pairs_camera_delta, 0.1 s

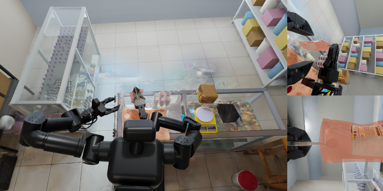R -63 -49 1307, -26 -84 48, -97 23 -12, 7. L -197 50 1226, 71 -35 61, 64 68 -36, 66. Camera 1357, 1 -47 -88

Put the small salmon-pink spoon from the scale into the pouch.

R: position x=+0 y=+6 z=+10 rotation rx=-0.3 ry=+0.0 rz=+0.0 grip=-7 | L: position x=+0 y=+0 z=+0 rotation rx=-0.1 ry=-0.1 rz=+0.0 grip=+1
